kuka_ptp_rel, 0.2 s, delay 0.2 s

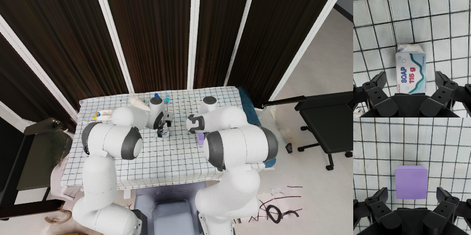R joints -8 3 6 -144 -1 148 43, 463 -264 109, 0 -1 -100, -100 -3 0, 85. L joints -23 28 0 -118 1 146 30, 544 16 46, 0 0 -100, -99 15 0, 85. Camera -135 -48 1167, 57 -4 -82, -10 -99 -2

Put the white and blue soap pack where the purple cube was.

R: PTP_REL {A1 -0.02, A2 -0.73, A3 0.01, A4 0.10, A5 0.18, A6 -0.87, A7 -0.16}
R: GRIP(84.7)
L: PTP_REL {A1 -0.02, A2 0.40, A3 0.00, A4 -0.09, A5 0.01, A6 0.50, A7 -0.03}
L: GRIP(85.0)
